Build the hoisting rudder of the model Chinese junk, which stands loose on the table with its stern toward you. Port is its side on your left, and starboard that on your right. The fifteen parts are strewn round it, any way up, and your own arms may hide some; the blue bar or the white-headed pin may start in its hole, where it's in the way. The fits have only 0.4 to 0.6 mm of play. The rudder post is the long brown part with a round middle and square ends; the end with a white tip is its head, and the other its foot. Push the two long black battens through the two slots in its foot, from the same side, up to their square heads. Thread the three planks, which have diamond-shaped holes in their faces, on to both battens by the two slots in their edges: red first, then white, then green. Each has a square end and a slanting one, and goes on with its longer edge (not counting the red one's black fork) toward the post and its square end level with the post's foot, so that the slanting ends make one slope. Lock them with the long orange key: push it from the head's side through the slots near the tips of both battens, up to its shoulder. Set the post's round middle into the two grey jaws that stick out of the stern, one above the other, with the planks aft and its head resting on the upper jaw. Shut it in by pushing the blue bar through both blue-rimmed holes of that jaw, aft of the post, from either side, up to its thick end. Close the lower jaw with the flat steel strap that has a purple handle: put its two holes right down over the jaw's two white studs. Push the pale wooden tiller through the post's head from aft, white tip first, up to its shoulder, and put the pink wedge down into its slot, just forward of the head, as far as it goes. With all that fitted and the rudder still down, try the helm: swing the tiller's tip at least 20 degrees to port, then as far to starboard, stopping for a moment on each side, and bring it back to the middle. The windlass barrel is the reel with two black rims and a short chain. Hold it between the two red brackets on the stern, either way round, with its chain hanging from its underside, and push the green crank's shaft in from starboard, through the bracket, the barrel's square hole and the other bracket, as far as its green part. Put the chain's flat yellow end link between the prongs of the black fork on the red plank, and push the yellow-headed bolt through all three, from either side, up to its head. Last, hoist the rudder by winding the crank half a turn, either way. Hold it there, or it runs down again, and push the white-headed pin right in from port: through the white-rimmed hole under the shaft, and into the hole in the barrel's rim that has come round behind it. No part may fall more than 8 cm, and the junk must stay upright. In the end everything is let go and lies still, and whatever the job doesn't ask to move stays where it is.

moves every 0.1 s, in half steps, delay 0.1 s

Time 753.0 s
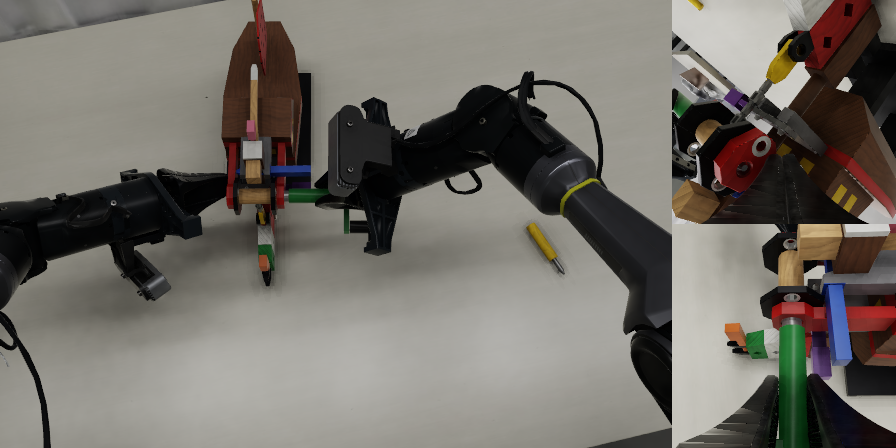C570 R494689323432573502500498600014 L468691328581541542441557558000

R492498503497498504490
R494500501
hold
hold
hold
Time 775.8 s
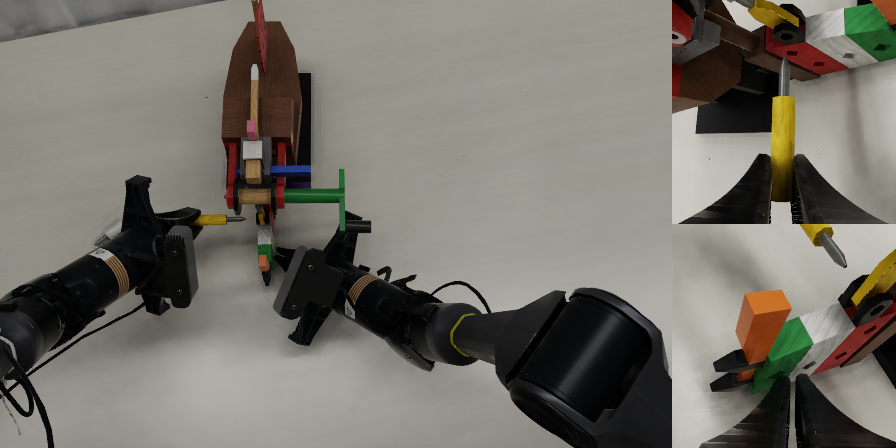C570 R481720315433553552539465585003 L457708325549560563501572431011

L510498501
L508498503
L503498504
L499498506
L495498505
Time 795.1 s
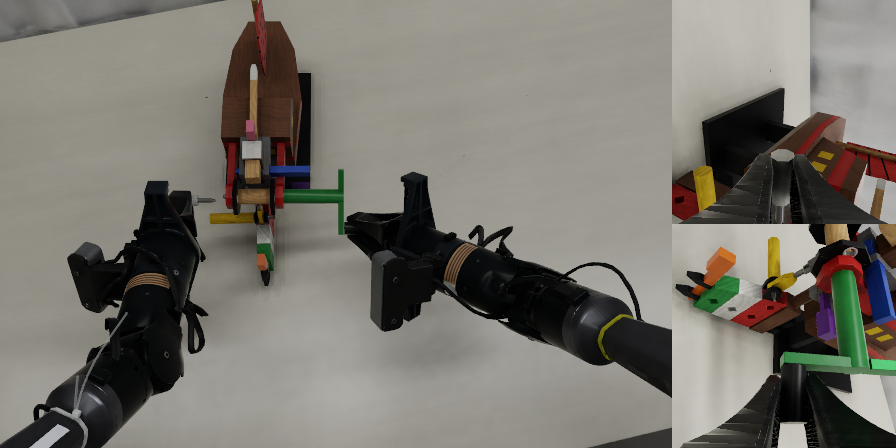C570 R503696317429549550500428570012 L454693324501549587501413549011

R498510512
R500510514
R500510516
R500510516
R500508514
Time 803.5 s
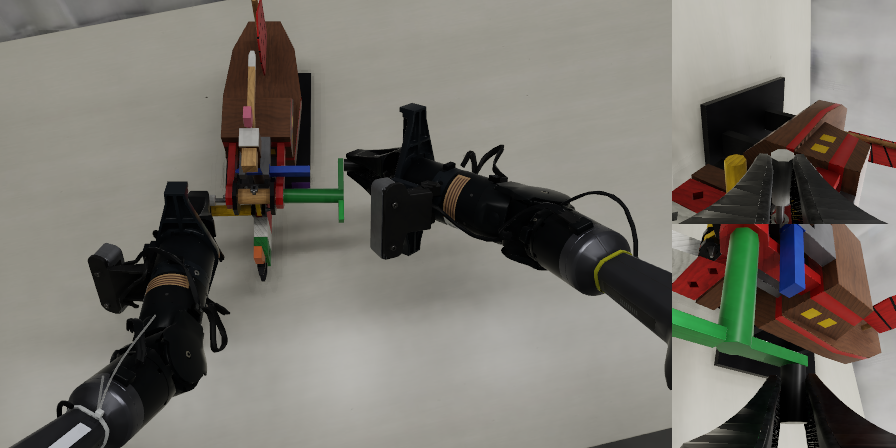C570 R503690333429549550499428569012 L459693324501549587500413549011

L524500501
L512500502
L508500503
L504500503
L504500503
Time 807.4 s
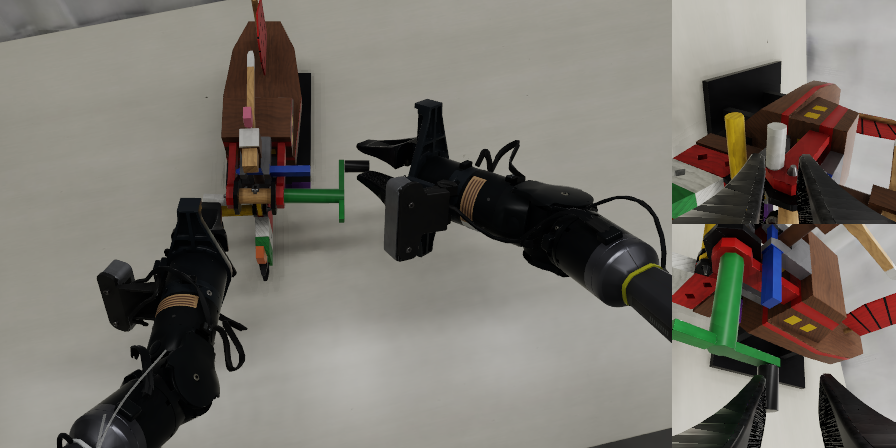C570 R509681329428547551501427568028 L463686315503548588501412548018

R563458448 L483452427498498502500
R543474461 L483468449
R528490473495498495500 L486482468
R518500482495498495500 L487492480
R516504486 L488492482
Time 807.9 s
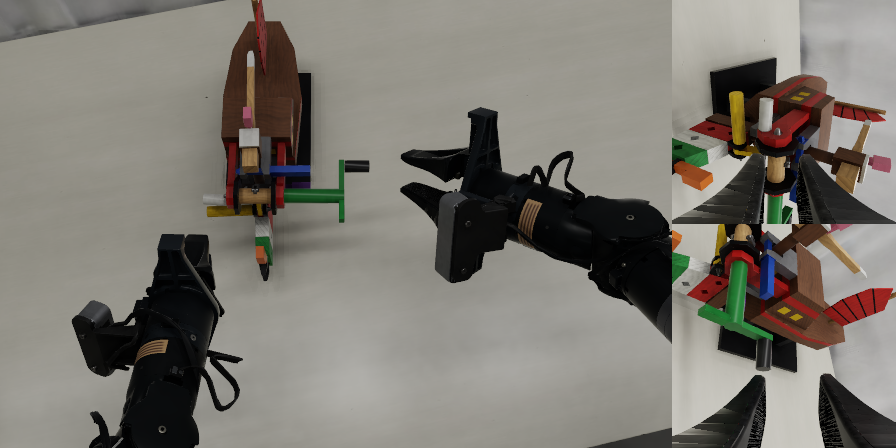C570 R517673322428548550500427569028 L462679305503549587500413549018

R516504488 L490494487
R511506491 L491496491
R509510495 L491500495
R506510497 L492500497
R506510497 L492500497
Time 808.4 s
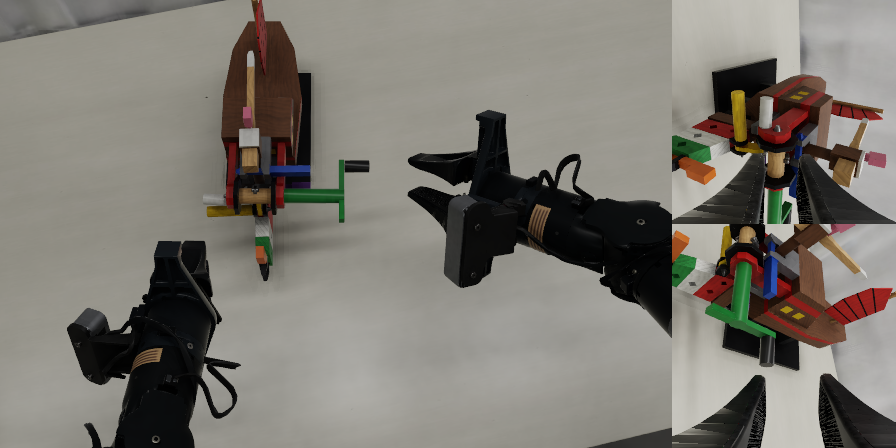C570 R518672321428548550500428569028 L462678304502549587501413549018

R506510497 L492500497
R506510497 L492500497
R504510499 L496500499
R502506498
hold
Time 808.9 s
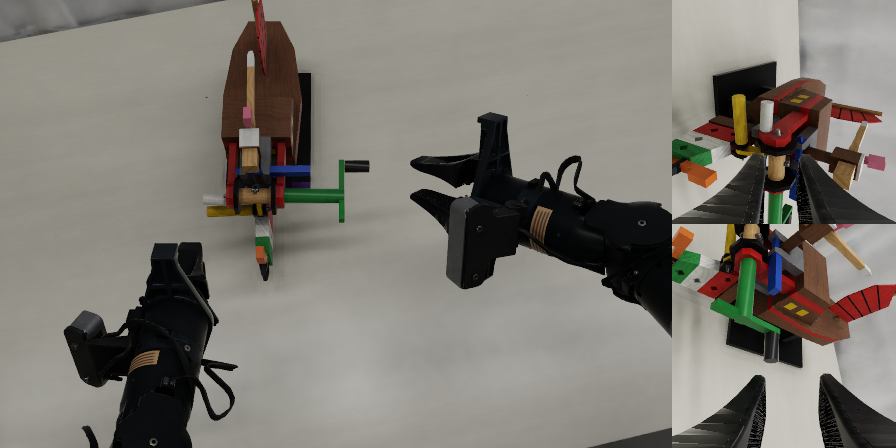C570 R519673321428549550499428570028 L461678303502548588501412548018

hold
hold
hold
hold
hold
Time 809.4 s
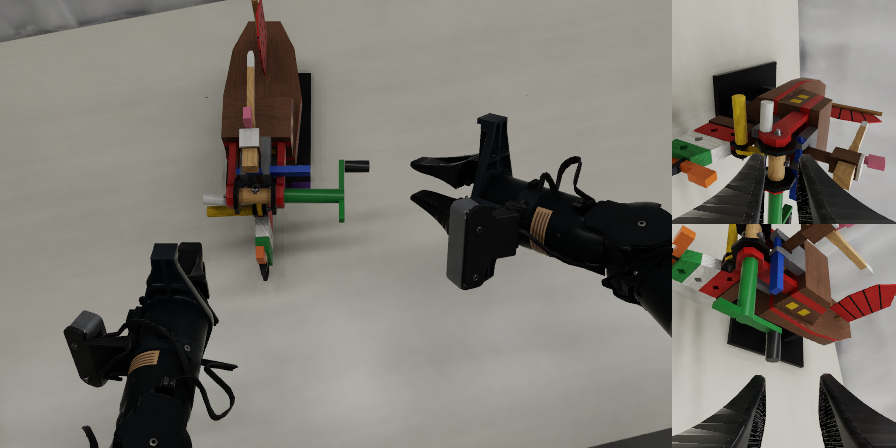C570 R519673321428549550499428570028 L461678303501548588501412548018

hold
hold
hold
hold
hold
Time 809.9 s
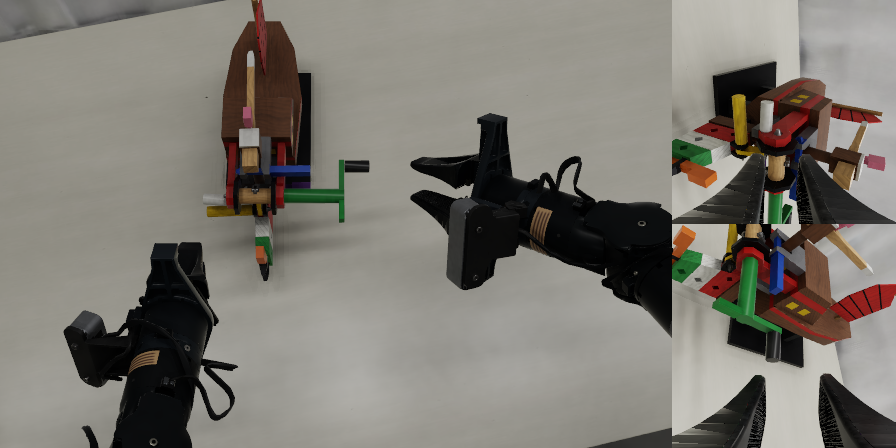C570 R519673321428549550499428570028 L461678303501548588501412548018

hold
hold
hold
hold
hold
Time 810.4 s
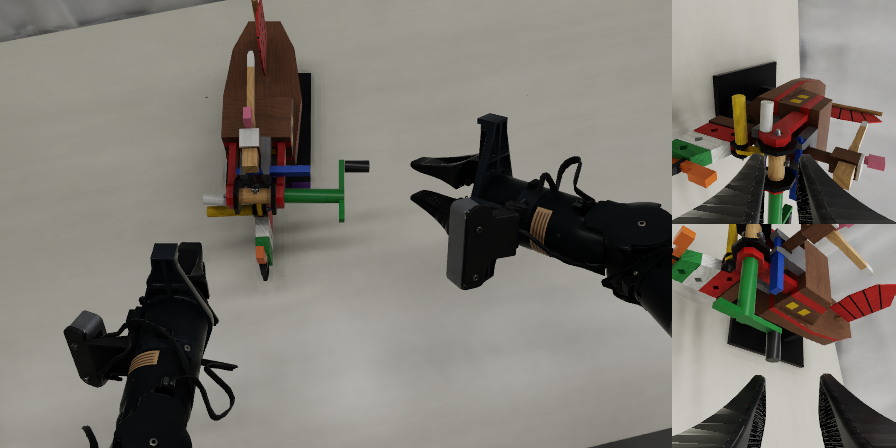C570 R519673321428549550499428570028 L461678303501548588501412548018

done
